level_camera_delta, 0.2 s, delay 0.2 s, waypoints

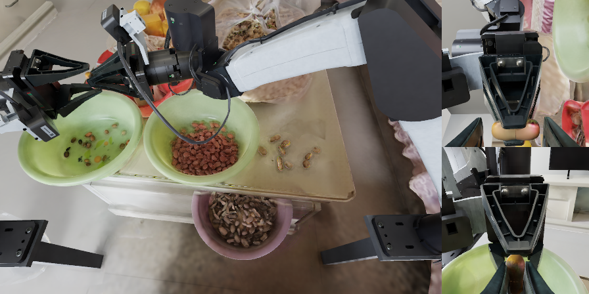R -214 259 302, -97 2 -25, -25 2 97, 13. L -230 259 299, 97 0 25, 0 100 -1, 45. Camera 437, 1 85 53, 100 -1 0

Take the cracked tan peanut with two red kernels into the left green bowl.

R500499501500500499498 L498500498500499500485
